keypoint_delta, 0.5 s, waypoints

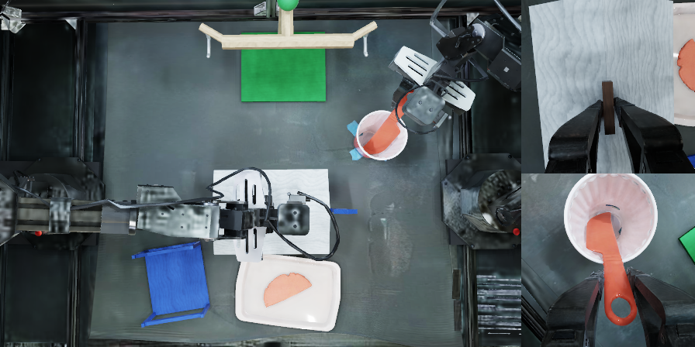R 253 768 177, -27 91 -32, -82 -4 57, 21. L 0 764 -24, 42 91 1, 1 0 -100, 10. Camera 900, -2 100 7, 100 2 0

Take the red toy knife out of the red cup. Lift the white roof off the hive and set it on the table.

R497472499483500512518501488 L504489500500501510500501490
